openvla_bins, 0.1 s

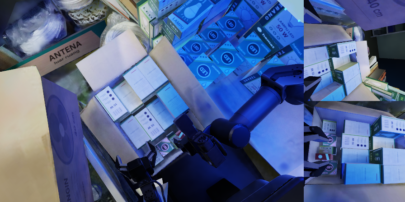R 115 134 987, -30 -9 95, 75 -64 18, 46. L -74 168 938, -36 -65 66, 90 -43 7, 107. Camera 1175, 0 -9 -100

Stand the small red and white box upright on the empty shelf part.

131 131 139 133 131 130 107 128 128 128 128 128 128 255
